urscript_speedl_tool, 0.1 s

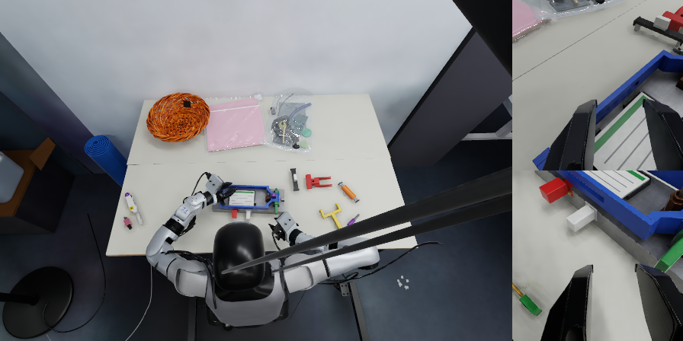R 50 960 318, -63 49 60, 69 0 72, 26. L -107 935 454, 74 35 58, 64 -11 -76, 29. Camera 1046, -1 87 49, 100 2 0

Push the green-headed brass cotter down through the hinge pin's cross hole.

speedl(in_tool([-0.026, -0.038, 0.001, 0.58, 0.01, -0.33]), a=5) # right
rq_move(164) # right
speedl(in_tool([-0.035, -0.121, -0.077, 0.58, 0.14, -0.35]), a=5) # left
rq_move(159) # left
